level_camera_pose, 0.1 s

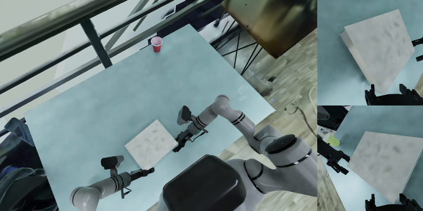R 91 810 77, -48 78 -41, 22 56 80, 64. L -60 808 -46, 54 82 19, 82 -57 9, 64. Camera 855, 0 94 34, 100 0 0
R523702269452578459522556580064 L485702239554582519582443509064

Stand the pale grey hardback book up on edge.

R521701267450575457519558579064 L488700241557579522580441507064
